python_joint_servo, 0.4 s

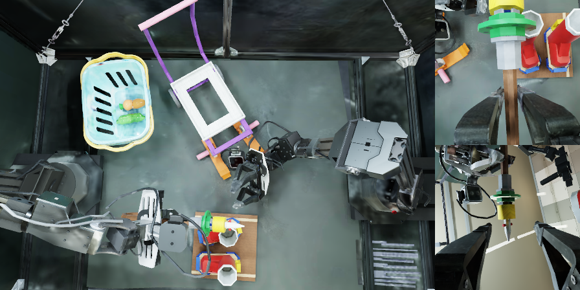R joints -20 38 35 125 108 -36, -26 -29 178, -59 66 45, -70 -16 -69, 49. L joints -18 -16 31 17 43 -27, -80 105 216, 1 -57 -82, -100 2 -3, 12. Camera 3 7 866, 15 2 -99, 1 -100 -1
right.servo_j([-0.356, 0.659, 0.615, 2.174, 1.884, -0.625])
right.gripper.move(0.049)
left.servo_j([-0.321, -0.273, 0.535, 0.292, 0.751, -0.468])
left.gripper.move(0.012)

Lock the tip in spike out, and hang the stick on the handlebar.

right.servo_j([-0.357, 0.680, 0.622, 2.174, 1.882, -0.623])
right.gripper.move(0.050)
left.servo_j([-0.303, -0.193, 0.324, 0.375, 0.981, -0.292])
left.gripper.move(0.000)
